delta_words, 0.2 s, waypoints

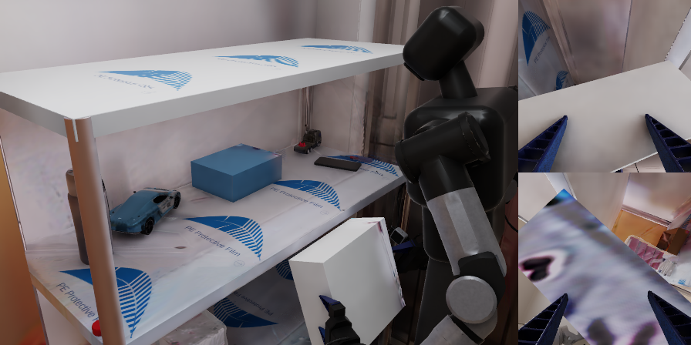R 358 726 1097, -92 -22 -33, -31 91 28, 93. L 151 724 861, -35 3 94, -3 -100 2, 92. Camera 1027, 0 38 93, 100 0 0

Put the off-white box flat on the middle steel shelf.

R left 27 down 31 near 10 tipnear 7 tipright 5 close 1 L left 13 down 37 away 11 tipnear 5 cw 3 tipright 7 close 1
